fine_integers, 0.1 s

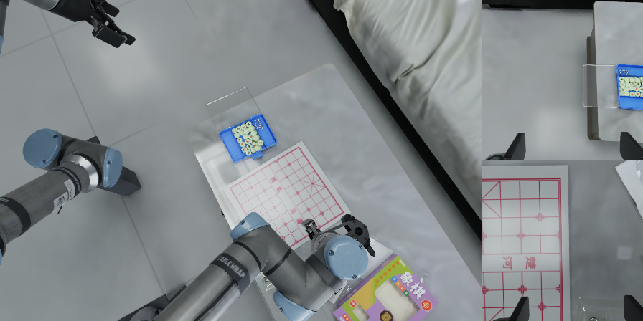R 571 -300 138, 10 -1 -99, 5 -100 2, 88. L 370 371 423, 48 1 -88, 3 -100 1, 88. Camera 393 -162 984, 11 21 -97, 88 -47 0
57131,-29997,13761,31234,765,1564,8760,37012,37142,42275,-30412,-452,-7780,8760

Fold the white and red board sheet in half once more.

58850,-29567,3395,31390,878,90,8760,37013,37142,42275,-30412,-452,-7780,8760
